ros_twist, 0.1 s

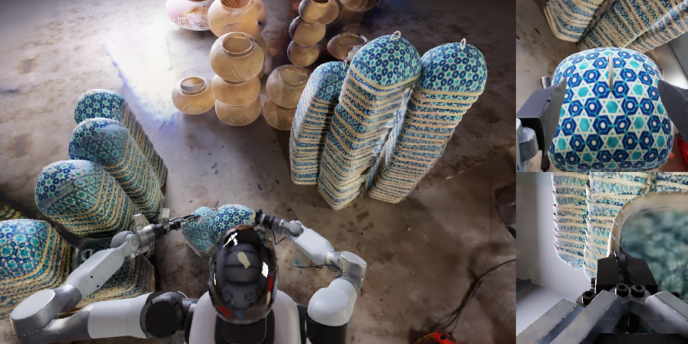R 525 97 318, 33 94 -2, -94 32 -13, 2. L 418 267 470, 56 -76 -32, -37 -58 73, 70. Camera -92 -34 1604, 55 3 -83, 5 -100 0

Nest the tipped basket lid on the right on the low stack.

right_twist: {linear: {x: -0.005, y: -0.001, z: 0.005}, angular: {x: 0.00, y: 0.00, z: 0.00}}
right_gripper: {position: 0.000}
left_twist: {linear: {x: 0.000, y: 0.000, z: 0.000}, angular: {x: 0.00, y: 0.00, z: 0.00}}
left_gripper: {position: 0.070}
